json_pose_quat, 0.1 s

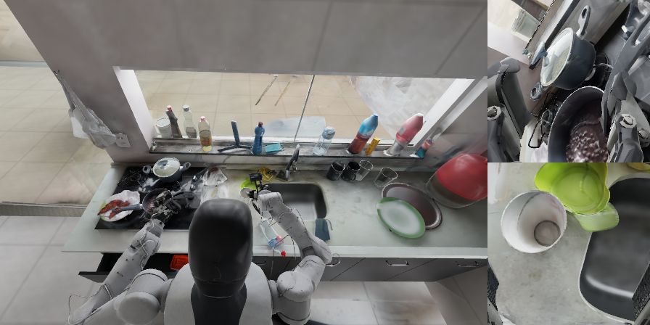R 537 -153 331, 71 18 -68, 25 -97 0, 116. L 451 308 391, 99 -15 -8, -15 -59 -79, 68. Camera -114 -54 1291, 67 -2 -74, 0 -100 3
{"right": {"position": [0.537, -0.153, 0.331], "rotation": [0.051, -0.909, -0.114, -0.397], "gripper": 0.116}, "left": {"position": [0.451, 0.308, 0.391], "rotation": [0.255, -0.632, 0.375, -0.628], "gripper": 0.068}}

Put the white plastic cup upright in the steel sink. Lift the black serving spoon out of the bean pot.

{"right": {"position": [0.552, -0.110, 0.305], "rotation": [0.045, -0.924, -0.122, -0.360]}, "left": {"position": [0.447, 0.300, 0.363], "rotation": [0.310, -0.565, 0.418, -0.641], "gripper": 0.051}}
